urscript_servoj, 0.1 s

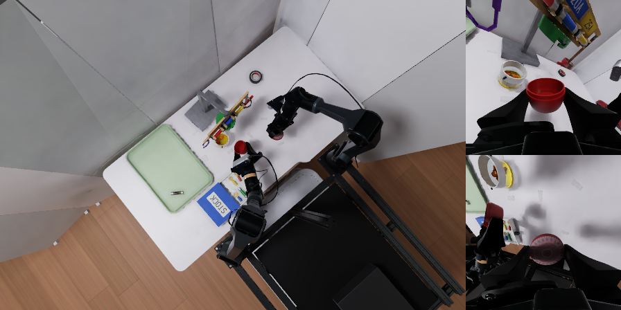R joints 11 94 -62 24 68 5, 254 -165 150, -17 38 -91, -8 -93 -37, 63. L joints -63 116 -37 -42 -61 -26, 298 -12 112, 85 -43 -31, -19 -79 58, 61. Camera 179 144 1284, 10 -9 -99, -65 -76 0
servoj([0.1971, 1.6326, -1.0763, 0.4165, 1.1882, 0.0950]) # right
rq_move(95) # right
servoj([-1.0981, 2.0292, -0.6530, -0.7248, -1.0582, -0.4527]) # left
rq_move(98) # left

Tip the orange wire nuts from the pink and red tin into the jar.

rq_move(198) # right
servoj([-1.1261, 2.0069, -0.6085, -0.6854, -1.0694, -0.2664]) # left
rq_move(203) # left
